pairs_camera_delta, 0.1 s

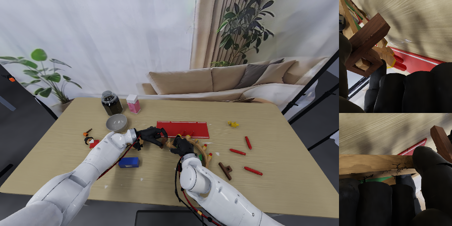R 16 181 694, -82 -1 57, -51 48 -72, 15, tips 14 -137 198, 21 -150 188, -4 -128 129, 4 -129 100, 23 -132 101. L -34 156 715, 81 53 -26, 53 -45 72, 35, tips -19 135 198, -6 175 189, -21 138 96, -6 135 87, 10 128 81. Camera 708, -1 -67 -74

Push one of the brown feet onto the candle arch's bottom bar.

R: position x=+0 y=+0 z=+0 rotation rx=+0.0 ry=+0.1 rz=+0.0 grip=-15 thumb thumb_x=+0 thumb_y=+0 thumb_z=+0 index index_x=+0 index_y=+0 index_z=+0 | L: position x=+6 y=+5 z=-2 rotation rx=+0.0 ry=+0.2 rz=+0.2 grip=-35 thumb thumb_x=-1 thumb_y=+0 thumb_z=+0 index index_x=+0 index_y=+0 index_z=+0
